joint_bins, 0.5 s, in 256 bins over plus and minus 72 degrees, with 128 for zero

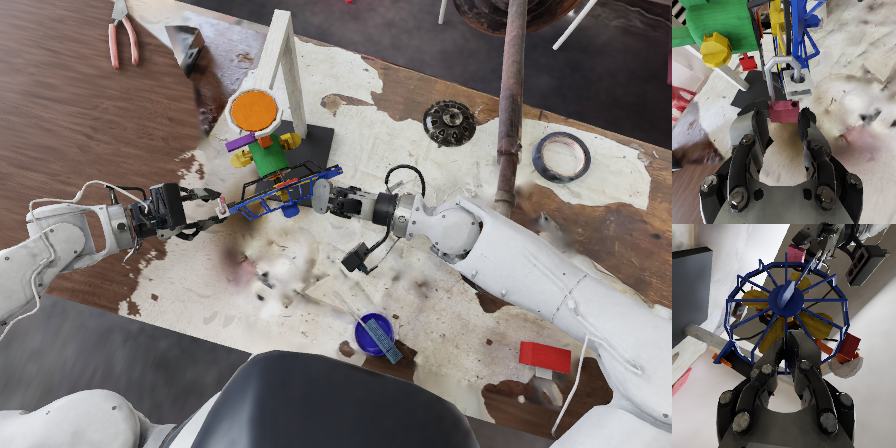R joints -153 63 141 -95 -112 32 -13, 424 100 197, 2 99 -15, -52 14 84, 3. L joints 15 16 -2 -122 45 -29 18, 365 277 159, 56 -74 -38, -82 -44 -35, 31. Camera 203 4 833, 27 7 -96, 26 -97 0

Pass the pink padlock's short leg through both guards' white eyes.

128 128 128 128 128 128 128 28 128 128 128 128 128 128 128 0
